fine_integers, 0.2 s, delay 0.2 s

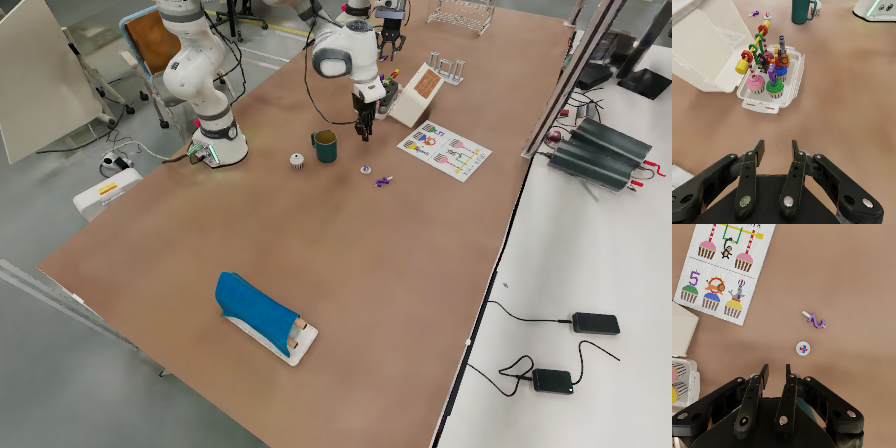R 472 -311 110, 11 3 -99, 13 -99 -1, 32. L 291 233 82, 12 -53 -84, -98 -22 0, 47. Camera 861 -1148 858, -32 50 -81, 86 50 -3
47228,-31078,11046,-31110,-2073,-1667,3217,29070,23263,8188,21146,-16928,6261,4708

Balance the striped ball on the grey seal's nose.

49064,-34814,8486,-31293,-1269,-478,3251,29043,23281,8196,21130,-16941,6267,4675
